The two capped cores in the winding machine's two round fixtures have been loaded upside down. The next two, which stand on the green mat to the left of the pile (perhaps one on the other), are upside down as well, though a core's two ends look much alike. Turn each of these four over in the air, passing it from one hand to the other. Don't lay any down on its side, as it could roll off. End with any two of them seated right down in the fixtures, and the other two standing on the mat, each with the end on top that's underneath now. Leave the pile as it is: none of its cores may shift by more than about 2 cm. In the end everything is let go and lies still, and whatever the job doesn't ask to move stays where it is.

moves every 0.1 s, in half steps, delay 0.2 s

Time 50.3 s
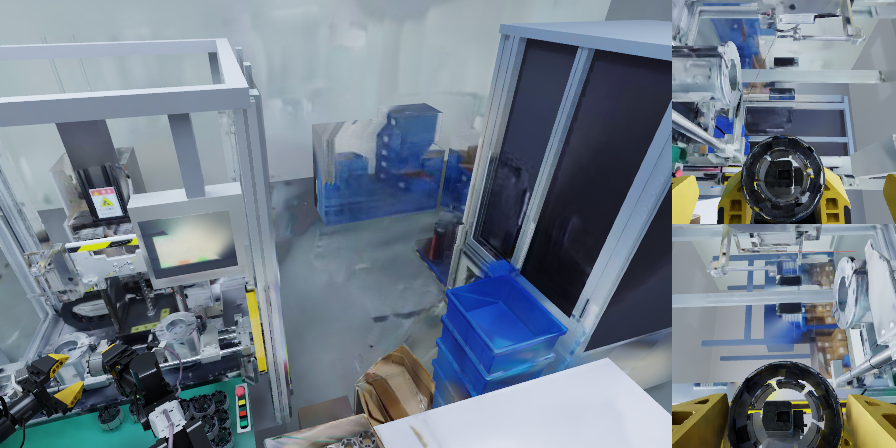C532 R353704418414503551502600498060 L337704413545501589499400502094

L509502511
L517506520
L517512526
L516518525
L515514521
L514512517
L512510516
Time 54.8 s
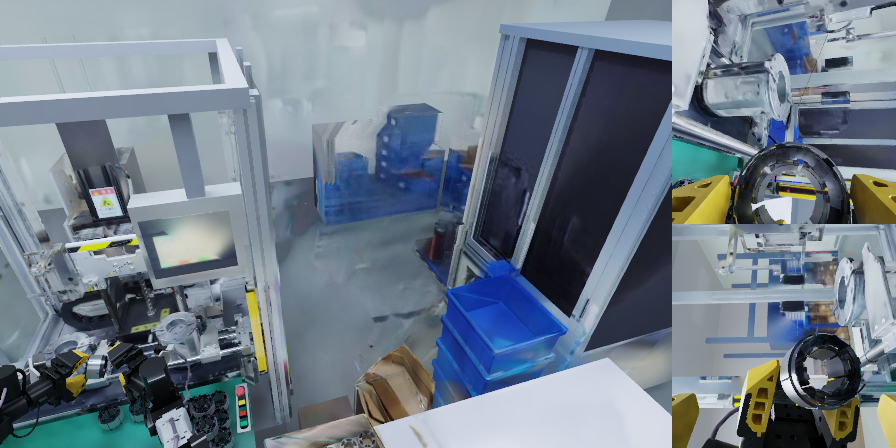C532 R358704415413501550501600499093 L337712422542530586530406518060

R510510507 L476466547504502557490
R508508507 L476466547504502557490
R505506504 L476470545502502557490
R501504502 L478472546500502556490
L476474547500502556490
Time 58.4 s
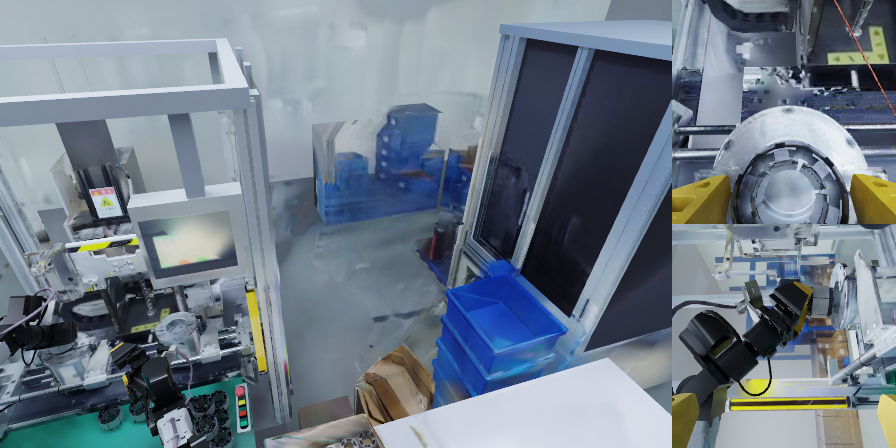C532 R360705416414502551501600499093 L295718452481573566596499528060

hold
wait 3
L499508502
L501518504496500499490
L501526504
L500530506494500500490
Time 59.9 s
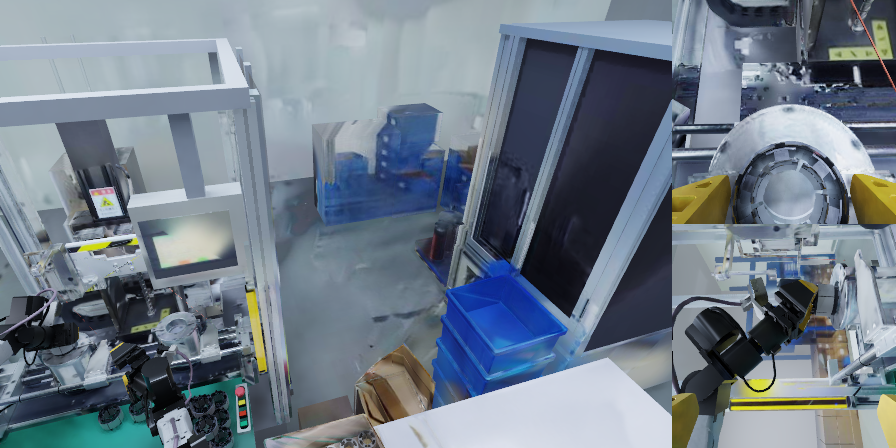C532 R360705416414502551501600499093 L295721453482574564596499527060

L499534512
L498534514496500501490
L499528512
L500520506502500501490
L501516502506500502490
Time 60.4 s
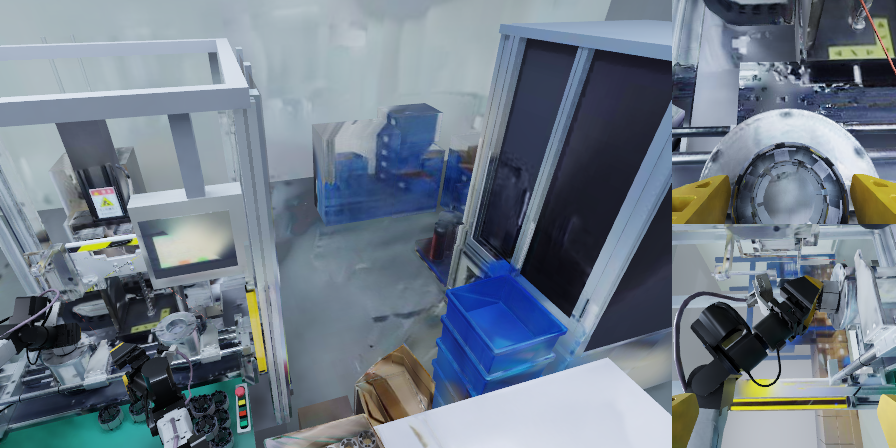C532 R360705416414502551501600499093 L295723455483575564596499527060

L504520495506500502490
L503522490508500502490
L503524488506500502490
L504524485503500503490
L504528485503500503490
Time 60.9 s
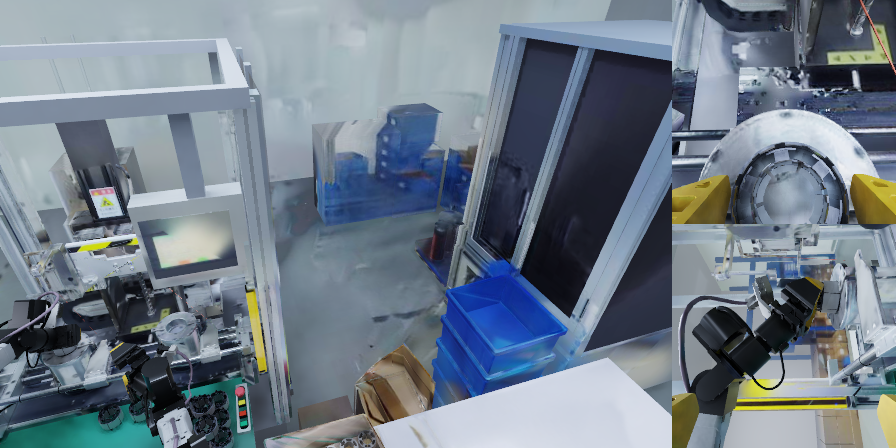C532 R360705416414502551501600499093 L295723454482572567596499527060

L505530483
L505534483499498504490
L505534483
L503528482499498504490
L504530480
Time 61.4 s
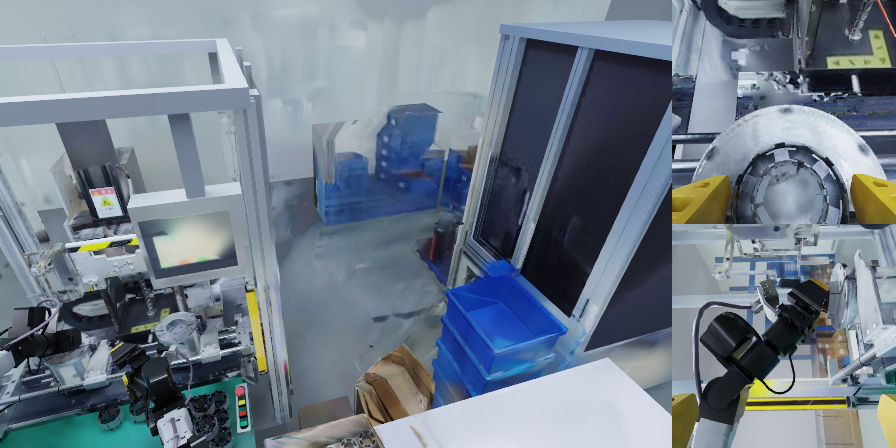C532 R360705416414502551501600499093 L295726454482569570596498527060

L504532480
L504532480
L504536478
L504542478493498502490
L504544478491498502490
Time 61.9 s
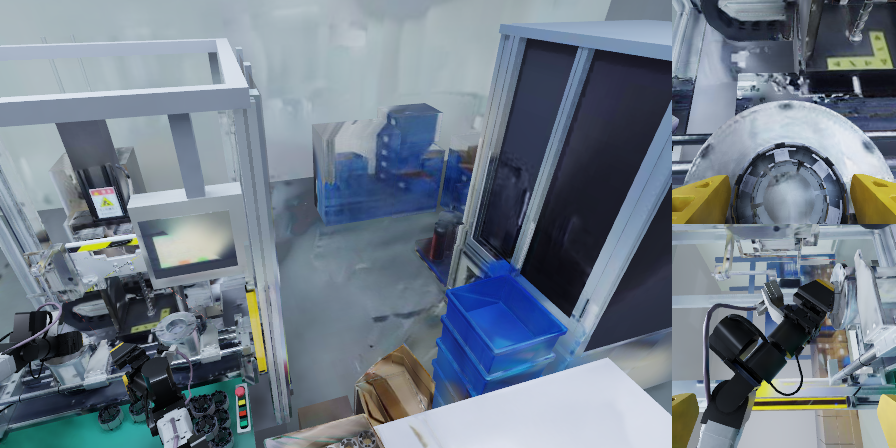C532 R360705416414502551501600499093 L295728454481567572596498527060

L504546478489498501490
L504548478489498501490
L504552478487498500490
L504554478487498500490
L504554478487498500490
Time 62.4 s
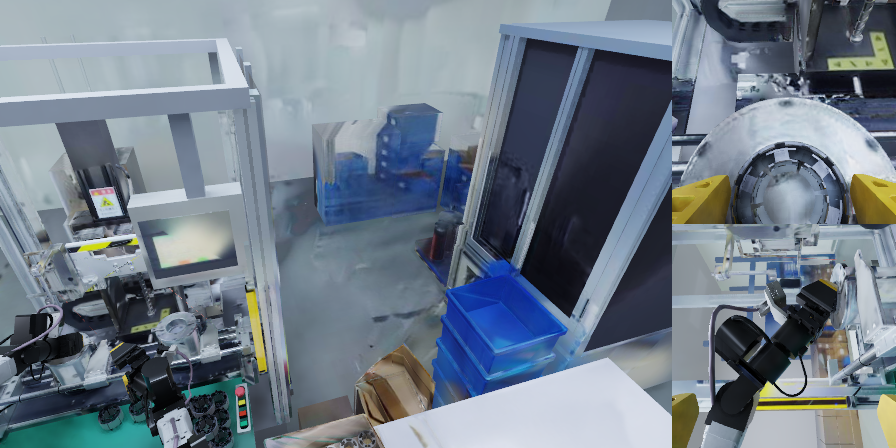C532 R360705416414502551501600499093 L295729454481567572596498527060

L504554478487498500490
L504554478485498500490
L504554478485500500490
L504554478487500500490
L504552478487498500490
L504552478485498500490
L504552478485498500490
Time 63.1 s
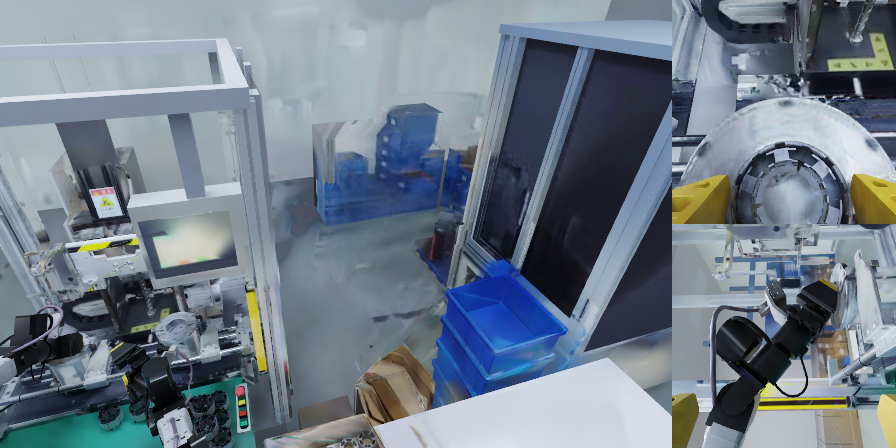C532 R360705416414502551501600499093 L295729454481566573596499527060

L504552478485498500490
L502550480486498498490
L504550480484498497490
L504550480484500497490
L501524490492500500519
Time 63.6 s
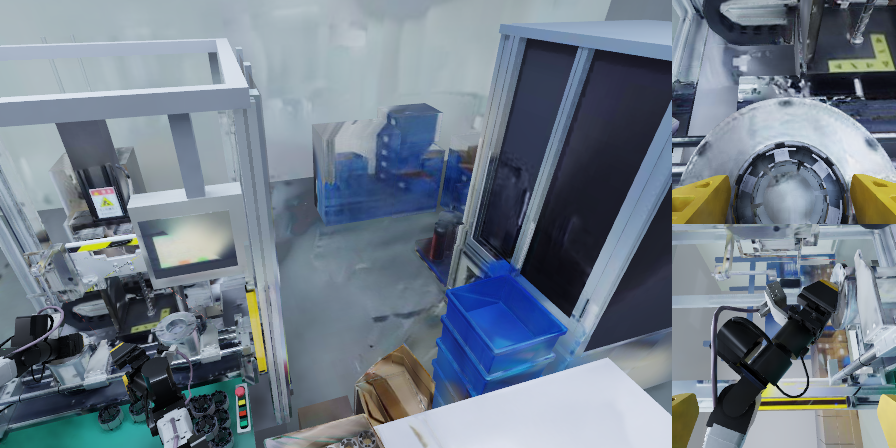C532 R360705416414502551501600499093 L295729454480565573596499527060

L498498501499500502519
L498490499499500502517
L500478500504500501500
L502458494508500502500
L506440487512500501500
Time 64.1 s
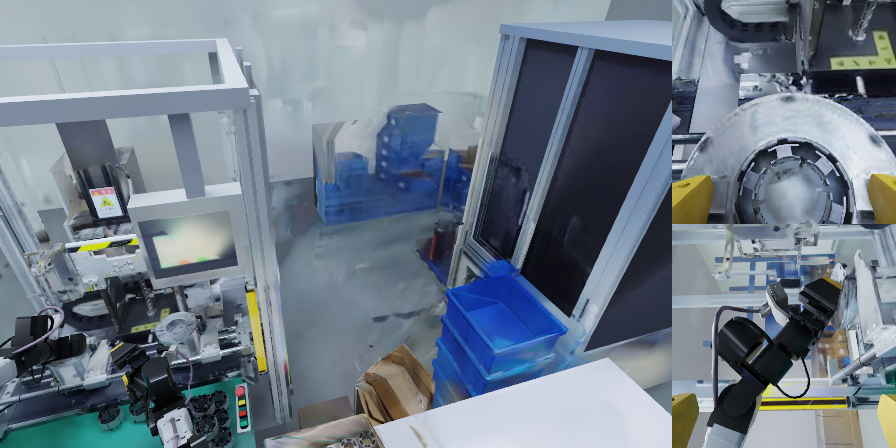C532 R360705416414502551501600499093 L295730453480566572596500527078

L521434462514504502500
L536428442516506503500
L534434447516506503500
L544442448514508502500
L548460443512508501500
L551468432510508501500
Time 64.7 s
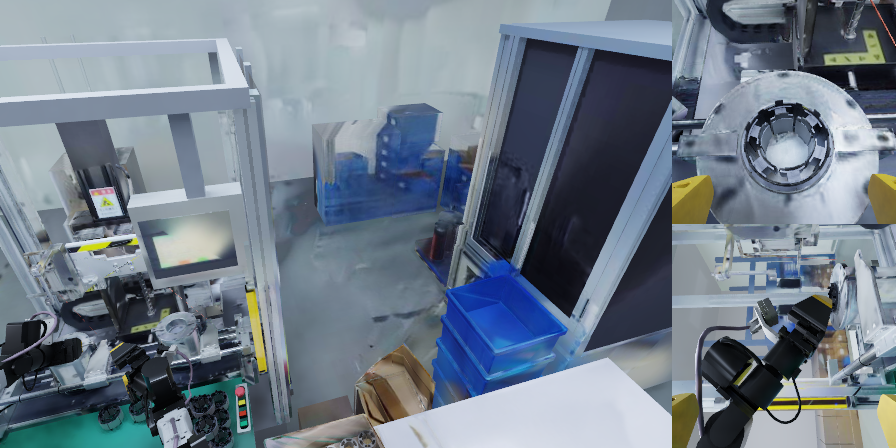C532 R360705416414502551501600499093 L299724444481564575597499525078

L540464449511506499500
L540460449513506500500
L544466442511506499500
L551470432511508499500
L538468449511504499500
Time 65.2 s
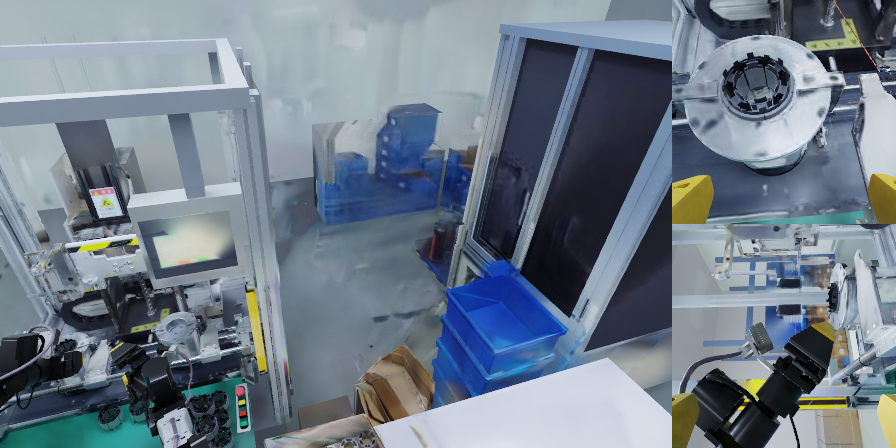C532 R360705416414502551501600499093 L309723431485563576598500519078

L540478449511506499500
L545494444511508499500
L554500436513510498500
L555506445520512497500
L555516455523514498500
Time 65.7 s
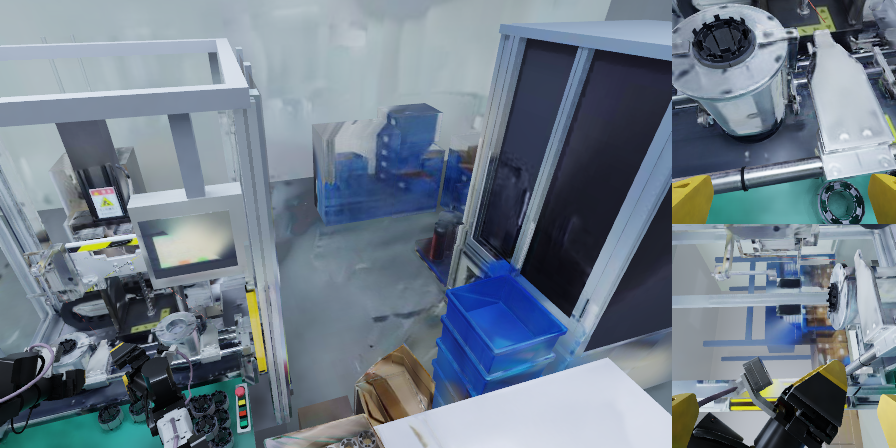C532 R360705416414502551501600499093 L319724418491561579599500511078

L554532457523516498500
L536524469515510500500
L533528474515510500500
L537530480521512500500
L543544475521516500500
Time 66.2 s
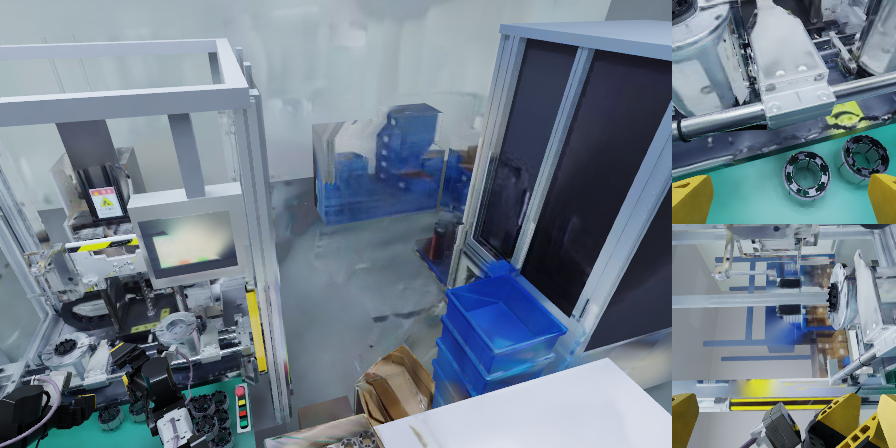C532 R360705416414502551501600499093 L329731411499551586600499501078

L529560487514512502500
L515564504510508503500
L507562510503506503500
L502560513499504504500
L501544517
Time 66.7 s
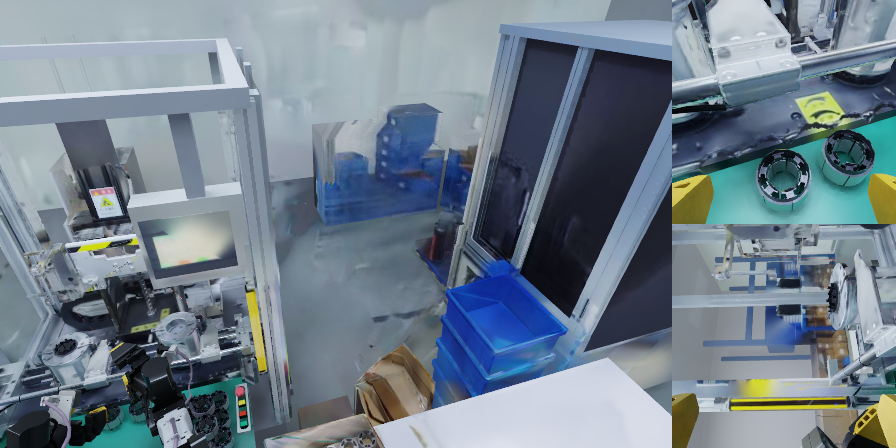C532 R360705416414502551501600499093 L334744410505541591600499495078

L501538519
L498534514
L499524512
L499516510
L500512508
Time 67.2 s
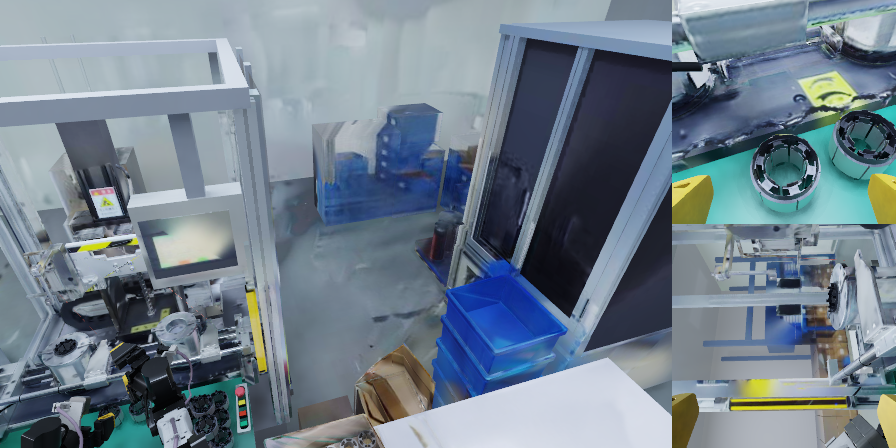C532 R360705416414502551501600499093 L334752413505541591600500495078

L502508509
L502510509
L501510511
L499510510
L500504506
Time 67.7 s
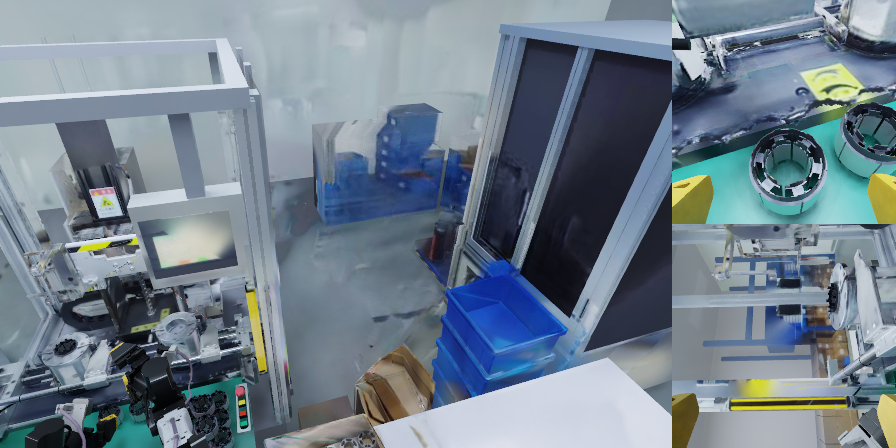C532 R360705416414502551501600499093 L333756414505542591600500494078

L503498505
L503492503
L503492505
L503492505
L503492505
L503494503
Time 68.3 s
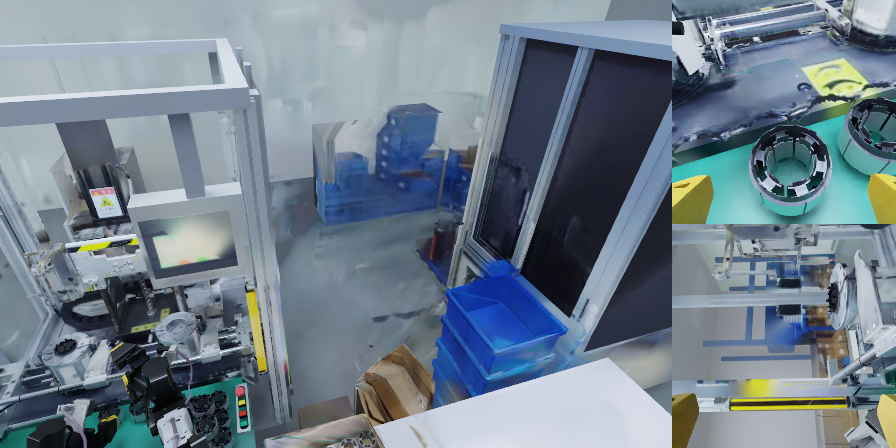C532 R360705416414502551501600499093 L333757415505542591600500494078

L503496503
hold
hold
hold
hold
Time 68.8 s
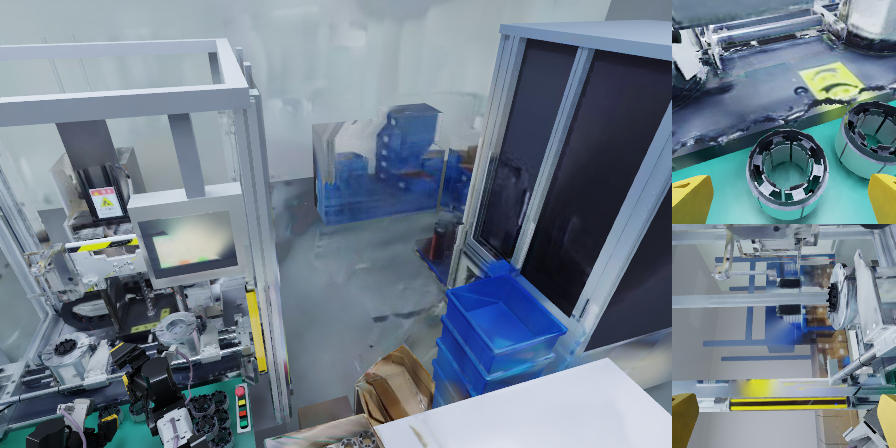C532 R360705416414502551501600499093 L334757415507541591600500493078

L499504510
L501510519
L502520530
L504516537
L503512538
L504504528
L503502524
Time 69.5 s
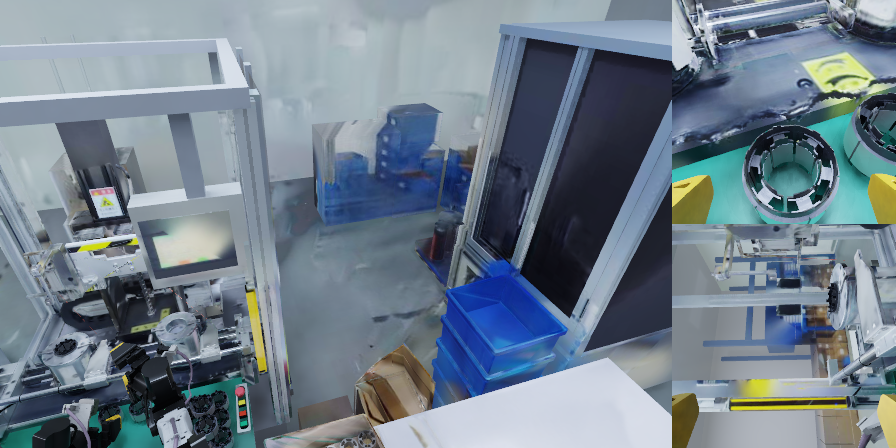C532 R360705416414502551501600499093 L333762419506542590600500493078

L504500522
L504504522
L504504522
L505500520
L503500520
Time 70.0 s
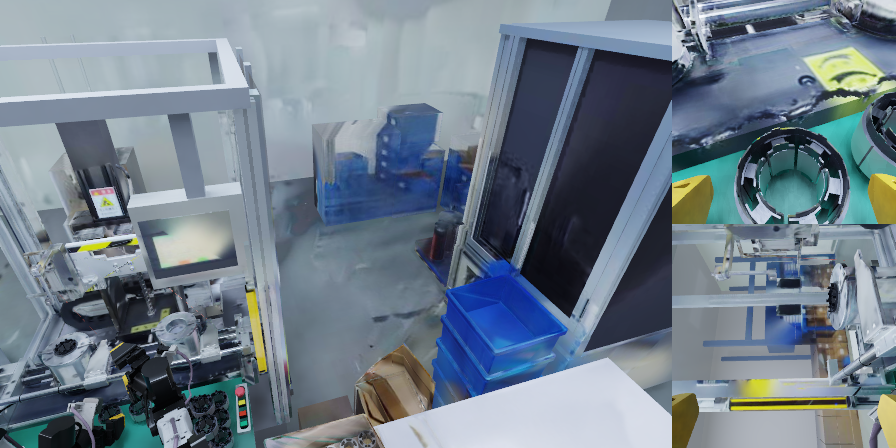C532 R360705416414502551501600499093 L334765421506542590600500493078

L503500520
L503500518
L504496514
L502490513
L503490511
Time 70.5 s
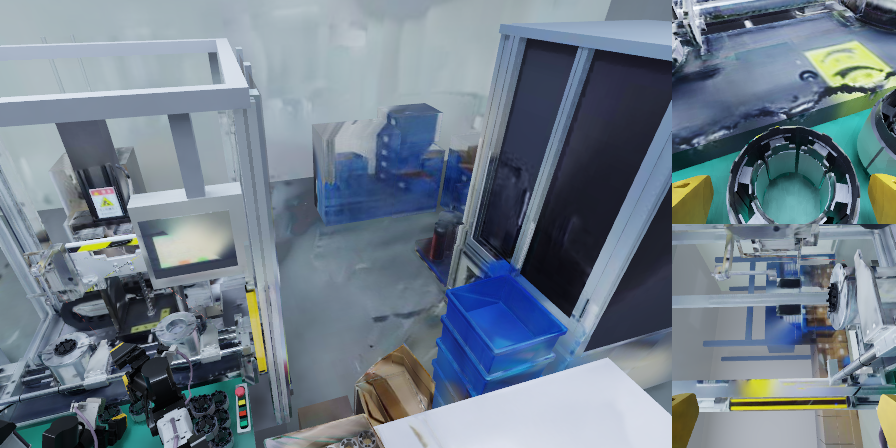C532 R360705416414502551501600499093 L334767422506542590600500493078

L503490511
L503490511
L504492509
L503496505
hold
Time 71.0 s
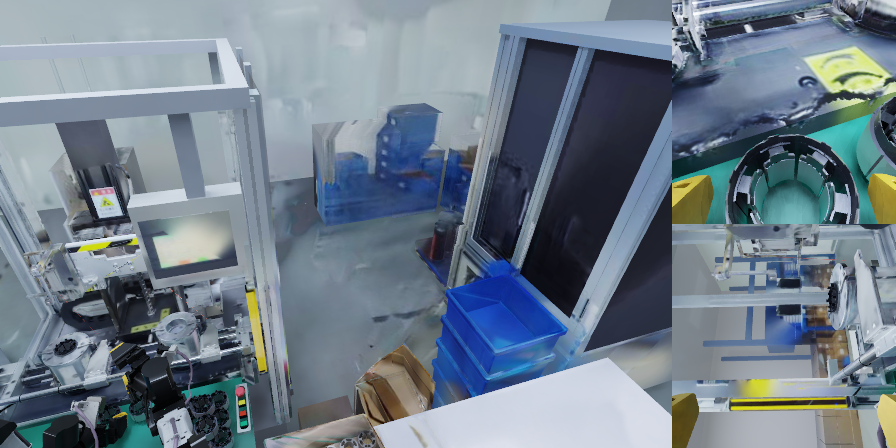C532 R360705416414502551501600499093 L334766424507541591600500493078

hold
hold
L500500500500500500460
L500500500500500500460
L500500500500500500460
L500500500498500499460
